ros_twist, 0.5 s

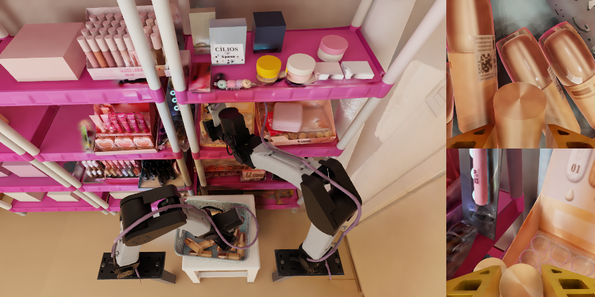R 435 20 111, 81 47 -35, 51 -86 1, 26. L 97 -24 -199, 0 -28 -96, -70 -69 19, 31. Camera -101 -27 742, 55 1 -84, -1 -100 -2

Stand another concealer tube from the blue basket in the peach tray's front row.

right_twist: {linear: {x: 0.000, y: 0.000, z: 0.000}, angular: {x: 0.01, y: 0.00, z: 0.00}}
right_gripper: {position: 0.037}
left_twist: {linear: {x: -0.001, y: 0.000, z: 0.001}, angular: {x: 0.00, y: 0.00, z: 0.00}}
left_gripper: {position: 0.030}
